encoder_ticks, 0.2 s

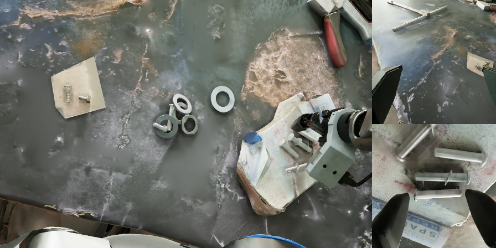R joints -131 -66 138 27 -9 -71 38, 281 -228 35, -1 -4 -100, 19 98 -4, 58. L joints 26 54 82 -6 -40 43 -85, 162 341 136, 83 -48 -28, -49 -87 4, 82. Camera 72 245 705, 21 -34 -92, 27 -88 39
557,1300,3619,2361,1950,1244,2486,58,2345,2658,2983,1976,1588,2537,1078,82

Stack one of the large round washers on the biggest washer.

553,1304,3623,2363,1960,1239,2491,64,2345,2658,2983,1976,1588,2537,1078,82
